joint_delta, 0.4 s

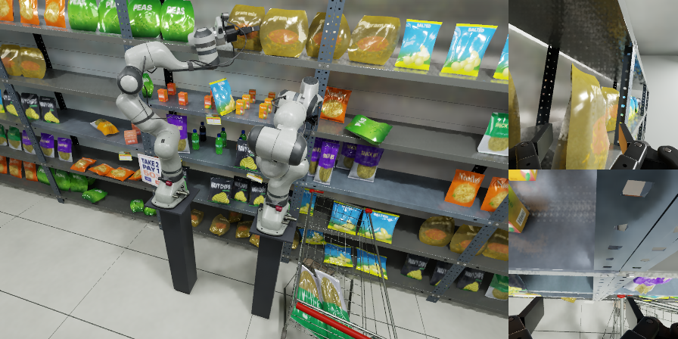R joints -3 -62 -7 -160 -3 127 -9, 356 -361 795, 49 -1 -87, 1 -100 2, 88. L joints -70 -39 17 -114 -81 168 80, 389 -43 1270, 39 -89 24, -92 -37 13, 74. Camera -1075 -414 1415, 81 18 -56, 26 -96 6

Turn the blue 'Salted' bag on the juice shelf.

L577397396381548551419514
